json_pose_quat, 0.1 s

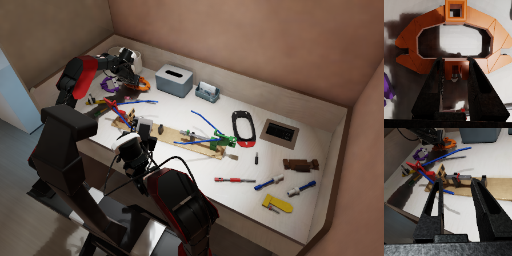R 217 15 214, 80 58 -16, 51 -79 -33, 28. L 538 340 37, 53 8 -84, 18 -98 3, 22. Camera -192 -428 854, 57 35 -74, 52 -85 0
{"right": {"position": [0.217, 0.015, 0.214], "rotation": [0.302, -0.755, -0.109, -0.572], "gripper": 0.028}, "left": {"position": [0.538, 0.340, 0.037], "rotation": [0.014, -0.955, -0.093, -0.281], "gripper": 0.022}}

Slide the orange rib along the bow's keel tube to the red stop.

{"right": {"position": [0.235, 0.026, 0.209], "rotation": [0.301, -0.755, -0.105, -0.573]}, "left": {"position": [0.531, 0.316, 0.073], "rotation": [-0.020, -0.945, -0.138, -0.296], "gripper": 0.000}}
